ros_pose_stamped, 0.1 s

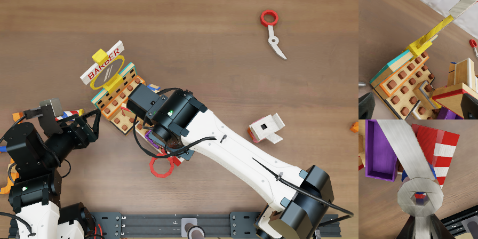R 192 1 174, 2 1 -100, -51 -86 -2, 15. L 265 225 170, 81 -36 -46, -4 -82 57, 79. Camera 32 -2 896, 29 -1 -96, 0 -100 1
right_pose: {position: {x: 0.1924, y: 0.0008, z: 0.1738}, orientation: {x: -0.964, y: 0.265, z: -0.009, w: 0.008}}
right_gripper: {position: 0.0153}
left_pose: {position: {x: 0.2654, y: 0.2247, z: 0.1702}, orientation: {x: 0.847, y: 0.121, z: 0.439, w: 0.276}}
left_gripper: {position: 0.0791}

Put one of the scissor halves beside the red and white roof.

right_pose: {position: {x: 0.1933, y: 0.0027, z: 0.1636}, orientation: {x: -0.964, y: 0.265, z: -0.013, w: 0.003}}
right_gripper: {position: 0.0000}
left_pose: {position: {x: 0.2653, y: 0.2245, z: 0.1701}, orientation: {x: 0.847, y: 0.121, z: 0.438, w: 0.276}}
left_gripper: {position: 0.0796}
